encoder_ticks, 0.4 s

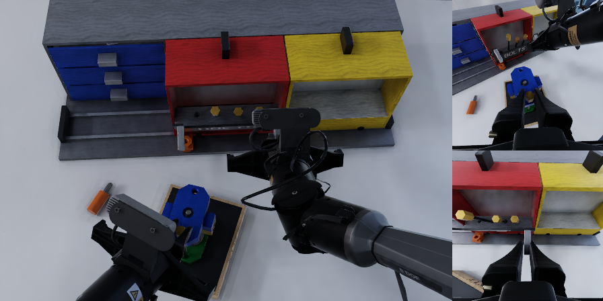R joints 51 101 -55 -79 34 110, 366 -59 108, 79 5 -61, 7 -100 0, 10. L joints -72 63 -24 80 34 -105, 204 80 148, 73 -39 -56, -48 -87 -1, 14. Camera -9 17 755, 48 0 -88, 1 -100 0
2626,3199,1424,1145,2431,3302,10,1229,2770,1770,2957,2434,854,14

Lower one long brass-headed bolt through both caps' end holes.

2626,3199,1424,1145,2431,3302,0,1228,2770,1770,2957,2435,848,25
